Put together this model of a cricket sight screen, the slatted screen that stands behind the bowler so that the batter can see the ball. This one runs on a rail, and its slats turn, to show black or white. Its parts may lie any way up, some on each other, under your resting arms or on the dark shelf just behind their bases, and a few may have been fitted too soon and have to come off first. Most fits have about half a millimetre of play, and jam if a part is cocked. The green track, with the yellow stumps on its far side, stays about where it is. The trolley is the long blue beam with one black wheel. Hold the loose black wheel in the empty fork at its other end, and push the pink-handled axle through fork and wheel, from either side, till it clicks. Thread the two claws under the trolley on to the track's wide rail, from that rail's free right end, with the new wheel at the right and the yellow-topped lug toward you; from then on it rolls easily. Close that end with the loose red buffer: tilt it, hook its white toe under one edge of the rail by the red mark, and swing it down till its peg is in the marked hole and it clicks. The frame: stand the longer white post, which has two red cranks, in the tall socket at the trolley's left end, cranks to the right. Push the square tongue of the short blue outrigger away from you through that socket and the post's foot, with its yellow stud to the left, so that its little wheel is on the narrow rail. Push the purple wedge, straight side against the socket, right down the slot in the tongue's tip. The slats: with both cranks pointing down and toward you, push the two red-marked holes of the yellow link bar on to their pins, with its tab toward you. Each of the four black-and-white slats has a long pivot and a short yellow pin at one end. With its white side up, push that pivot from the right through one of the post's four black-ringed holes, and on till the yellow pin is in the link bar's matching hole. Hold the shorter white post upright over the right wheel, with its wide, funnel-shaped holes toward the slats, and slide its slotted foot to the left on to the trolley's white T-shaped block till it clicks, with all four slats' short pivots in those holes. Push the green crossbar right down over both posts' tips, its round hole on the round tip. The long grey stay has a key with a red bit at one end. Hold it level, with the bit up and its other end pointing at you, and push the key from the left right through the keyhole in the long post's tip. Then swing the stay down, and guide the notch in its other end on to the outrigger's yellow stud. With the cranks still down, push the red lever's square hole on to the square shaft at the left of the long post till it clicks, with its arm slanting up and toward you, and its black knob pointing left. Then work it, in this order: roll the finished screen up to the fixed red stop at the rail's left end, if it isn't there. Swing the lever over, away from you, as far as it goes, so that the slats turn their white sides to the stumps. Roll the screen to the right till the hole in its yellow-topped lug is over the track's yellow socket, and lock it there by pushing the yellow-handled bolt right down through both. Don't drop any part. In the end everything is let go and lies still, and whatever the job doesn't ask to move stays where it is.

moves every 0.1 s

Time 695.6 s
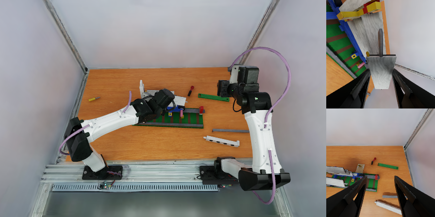C559 R573651374496562578600501504057 L504678375521560577520420556046

L512494534506496486490
L510491530506498487490
L507490532506498487490
L503492533506497489490
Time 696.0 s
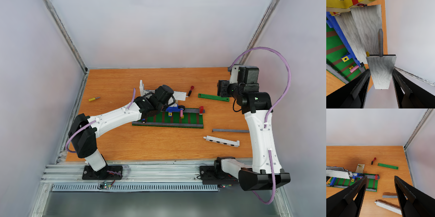C559 R573651374496562578600501504057 L504681383523558579513418556046

L503491525505498491490
L500489517505499493490
L497486512505500493490
L494485511506500494490
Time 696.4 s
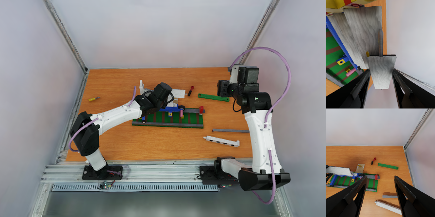C559 R573651374496562578600501504057 L503683386523558578510419557046

L492484510506500494490
L493479508507500494490
L493474507508500494490
L493470507508500493490
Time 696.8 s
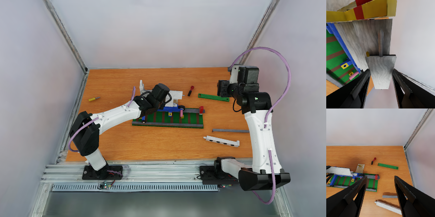C559 R573651374496562578600501504057 L501686387521559578511420559046

L493469507508500493490
L495470507508500493490
L498472507508500494490
L500474506508500494490
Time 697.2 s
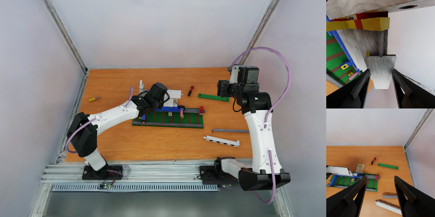C559 R573651374496562578600501504057 L499685387522559578510419558046

L500474506508501494490
L500474506508500494490
L500473506508500494490
L501473506507500494490
